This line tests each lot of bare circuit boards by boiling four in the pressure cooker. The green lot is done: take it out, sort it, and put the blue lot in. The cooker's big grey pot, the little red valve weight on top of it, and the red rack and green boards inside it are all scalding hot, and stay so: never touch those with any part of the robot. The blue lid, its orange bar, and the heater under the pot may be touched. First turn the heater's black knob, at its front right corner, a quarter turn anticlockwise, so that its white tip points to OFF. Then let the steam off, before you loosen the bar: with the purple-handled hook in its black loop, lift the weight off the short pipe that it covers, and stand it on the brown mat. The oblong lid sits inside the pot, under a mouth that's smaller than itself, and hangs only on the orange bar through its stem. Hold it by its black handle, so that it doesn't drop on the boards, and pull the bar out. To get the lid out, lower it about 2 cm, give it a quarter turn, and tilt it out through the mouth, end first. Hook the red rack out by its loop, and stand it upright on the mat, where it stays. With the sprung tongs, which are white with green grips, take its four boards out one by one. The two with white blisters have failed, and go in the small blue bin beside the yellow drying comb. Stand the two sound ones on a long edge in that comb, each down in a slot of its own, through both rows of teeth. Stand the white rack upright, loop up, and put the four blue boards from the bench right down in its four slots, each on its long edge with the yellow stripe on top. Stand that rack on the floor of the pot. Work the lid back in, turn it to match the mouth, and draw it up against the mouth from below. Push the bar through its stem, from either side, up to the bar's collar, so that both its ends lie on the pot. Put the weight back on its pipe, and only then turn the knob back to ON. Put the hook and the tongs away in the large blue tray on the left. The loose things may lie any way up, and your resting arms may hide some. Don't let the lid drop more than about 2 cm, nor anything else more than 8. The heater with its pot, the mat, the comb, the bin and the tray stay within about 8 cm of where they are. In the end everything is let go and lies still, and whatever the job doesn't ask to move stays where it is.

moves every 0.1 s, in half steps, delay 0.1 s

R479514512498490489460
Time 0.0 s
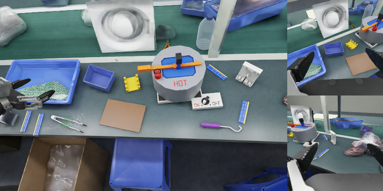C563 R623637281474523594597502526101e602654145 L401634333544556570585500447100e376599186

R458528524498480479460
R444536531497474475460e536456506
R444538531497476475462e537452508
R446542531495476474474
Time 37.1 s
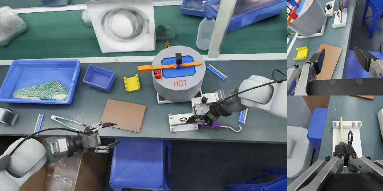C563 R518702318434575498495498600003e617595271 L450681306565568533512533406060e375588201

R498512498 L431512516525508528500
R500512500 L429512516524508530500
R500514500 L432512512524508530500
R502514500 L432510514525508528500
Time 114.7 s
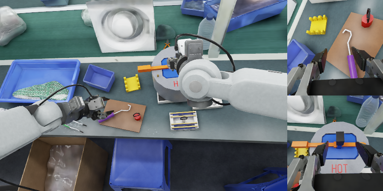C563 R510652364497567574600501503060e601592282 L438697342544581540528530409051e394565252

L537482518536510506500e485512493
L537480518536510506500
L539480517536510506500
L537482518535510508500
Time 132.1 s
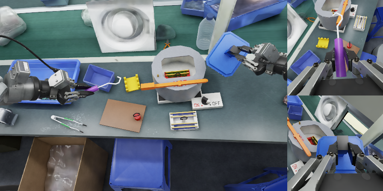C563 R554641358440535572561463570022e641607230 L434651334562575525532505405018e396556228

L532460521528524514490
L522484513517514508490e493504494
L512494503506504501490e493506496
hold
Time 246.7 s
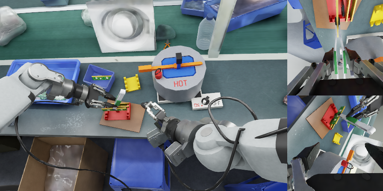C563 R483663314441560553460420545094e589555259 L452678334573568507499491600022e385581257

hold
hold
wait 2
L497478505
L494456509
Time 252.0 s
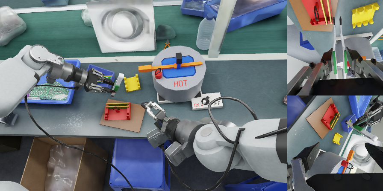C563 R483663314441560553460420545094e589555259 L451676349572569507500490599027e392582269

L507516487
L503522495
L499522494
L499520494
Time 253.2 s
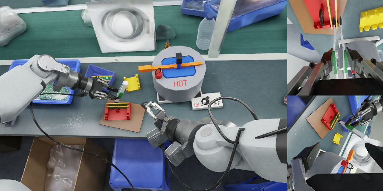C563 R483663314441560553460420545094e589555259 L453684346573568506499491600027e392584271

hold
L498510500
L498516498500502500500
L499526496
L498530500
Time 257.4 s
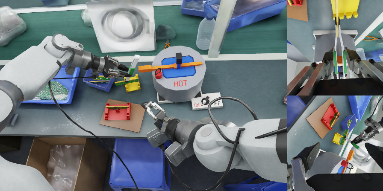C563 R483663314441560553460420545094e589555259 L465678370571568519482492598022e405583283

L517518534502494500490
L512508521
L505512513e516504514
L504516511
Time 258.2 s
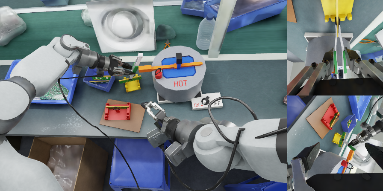C563 R483663314441560553460420545094e589555259 L467684376570568521479492597022e409587288

L505512507
L503510507
L503504505
L503498505
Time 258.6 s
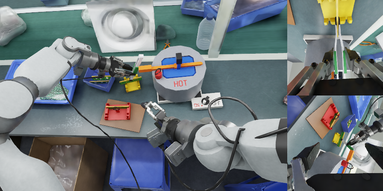C563 R483663314441560553460420545094e589555259 L467687376570568521478492597022e409588289

L503498505
L503498505
L503498505
L503498503
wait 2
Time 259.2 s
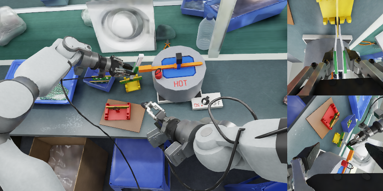C563 R483663314441560553460420545094e589555259 L468687377570568522478492597022e409589289

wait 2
L500502500
L500504500
L498514500
L498520500
L498526500
L500524500
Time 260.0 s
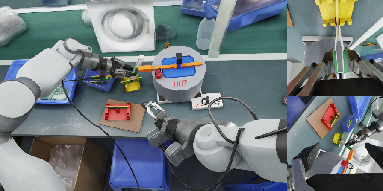C563 R483663314441560553460420545094e589555259 L468689377570568522478492597022e409590289

L500514500500502500514
L500506500
L498502502500500500496
L498500500500500500489
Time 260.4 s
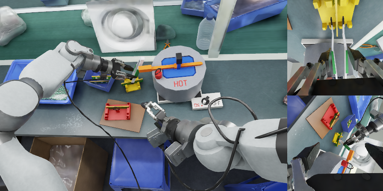C563 R483663314441560553460420545094e589555259 L468692377571568521479491597033e410592290

L498500500500500500490
hold
hold
hold
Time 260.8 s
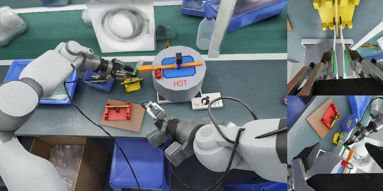C563 R483663314441560553460420545094e589555259 L468692377571568521479491597027e410592290

L498500500500500500506
hold
L500484500
L500466500
L500452498
L499450496
L489466477500504502500e500466482
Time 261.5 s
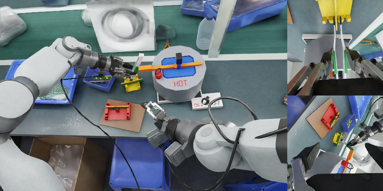C563 R483663314441560553460420545094e589555259 L468685377571567522479491597027e409588288

L480480459500508502500e494468478
L475490446500510502500
L474490441500510500500
L474490439498510500500
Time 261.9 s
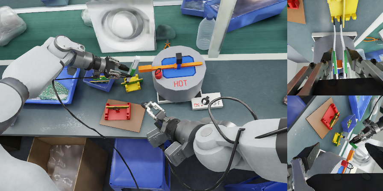C563 R483663314441560553460420545094e589555259 L464681369571568518484490598027e407583284

L476490440498510500500
L476490442500510500500
L474490441500510500500
L474488439498510500500e484478468
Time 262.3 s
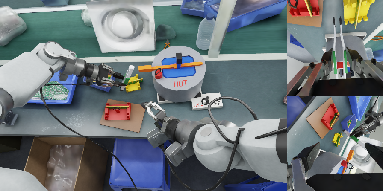C563 R483663314441560553460420545094e589555259 L459678357572568512492491599027e402579277

L476488442498510500500e484478468
L485494464
L486498468500504500500
L486498462500506500500
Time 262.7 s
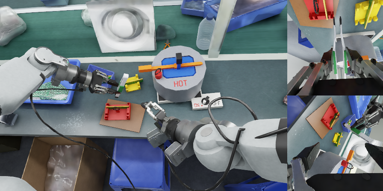C563 R483663314441560553460420545094e589555259 L455677348573568508498491600027e399576272

L488498471
L495512487
L497522493e486518499
L497524493e484520499
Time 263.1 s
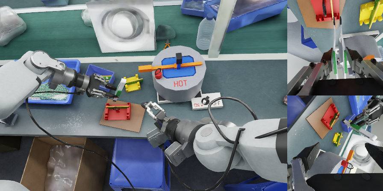C563 R483663314441560553460420545094e589555259 L452677344573568506500491600027e397576270

L503516497
L504514499
L502518498
L500518498
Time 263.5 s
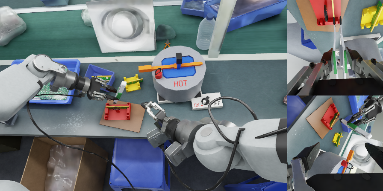C563 R483663314441560553460420545094e589555259 L452681343573568506500491600027e395579270

L500518498e487518501
L500516500e486520499
L503508503
L502502502
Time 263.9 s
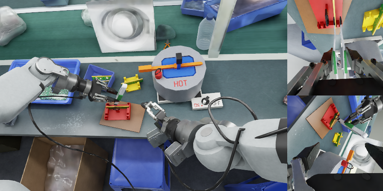C563 R483663314441560553460420545094e589555259 L452684343573568506500491600027e393581270

hold
hold
L499510494
L498518489500502500500
L501526488
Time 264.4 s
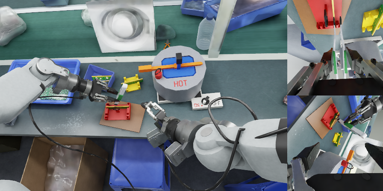C563 R483663314441560553460420545094e589555259 L452685343573568506500491600027e393582270

L501530494
L500528498e489522504
L500526498e487524501
L502514502500498498490
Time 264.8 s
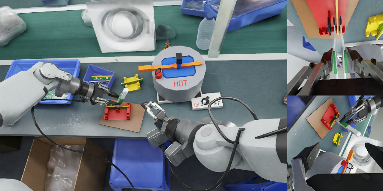C563 R483663314441560553460420545094e589555259 L452690341573568505501491600027e392584271

L502504500
L500500500500500500475
L500500500500500500478
L500500500500500500478
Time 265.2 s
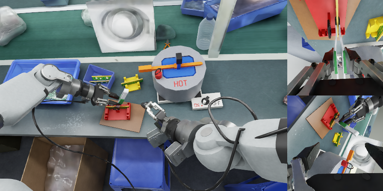C563 R483663314441560553460420545094e589555259 L452691342574567506500491600022e391586271

L500500500500500500478
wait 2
L500482500
L500466500
L502438500
L502420500
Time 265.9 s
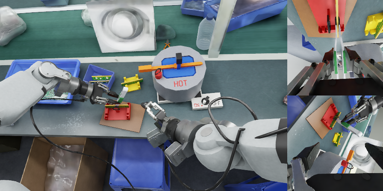C563 R483663314441560553460420545094e589555259 L452687342573568505501491600022e391584269

L502444502
L500480500
L499502496
hold
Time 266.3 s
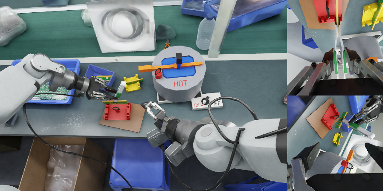C563 R483663314441560553460420545094e589555259 L453678342574567506501491600022e391580266

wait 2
L505478505500498500490
L511456515502496500490
L527470538508492500490
L539496555512488501490
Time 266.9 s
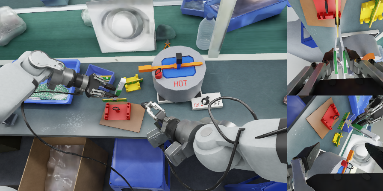C563 R483663314441560553460420545094e589555259 L454674344573568509498490599022e392579265

L540514552510486502490e528488524
L542516552510488500490e531488527
L540522553510488502490
L538524551510486502490
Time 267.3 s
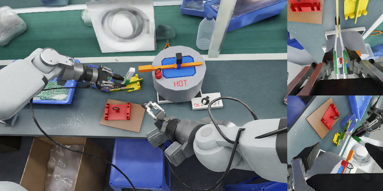C563 R483663314441560553460420545094e589555259 L461676357571567522488481597022e396577269

L541522550510486500490
L541524550508488500490
L529540529504494501490
L516550514
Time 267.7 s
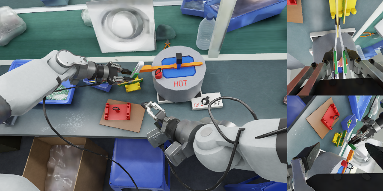C563 R483663314441560553460420545094e589555259 L468680367568565533479475595022e400578275

L503550503e517514526
L501550496e518510522
L498538498
L498534502
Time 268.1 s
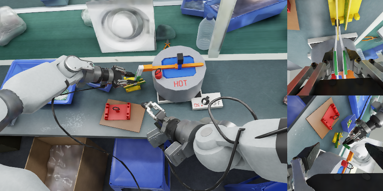C563 R483663314441560553460420545094e589555259 L470688368568565533479475594022e403580279

L500518502502498500514
L500508500
L500500498500500500496
L500500502500500500489
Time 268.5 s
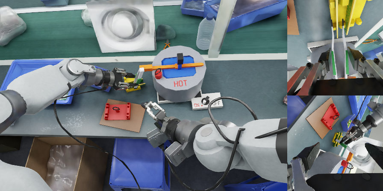C563 R483663314441560553460420545094e589555259 L470692368568565534478474594033e404582281

L500500502500500500490
L500500502500500500495
hold
hold
